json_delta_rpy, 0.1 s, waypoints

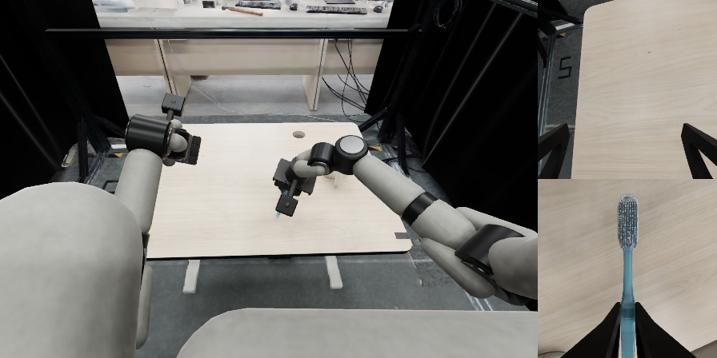R 551 13 81, 26 22 -94, 24 93 28, 11. L 584 302 205, 72 18 -67, 1 -97 -26, 89. Base. Camera 63 61 627, 70 0 -72, 1 -100 1

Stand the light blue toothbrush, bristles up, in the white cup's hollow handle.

{"right": {"position": {"x": 8.7, "y": -21.3, "z": 27.7}, "rotation": {"roll": 9.9, "pitch": -2.3, "yaw": -12.9}, "grip": 0.00}, "left": {"position": {"x": -0.9, "y": 0.3, "z": -0.5}, "rotation": {"roll": -0.2, "pitch": 0.0, "yaw": 0.1}}}
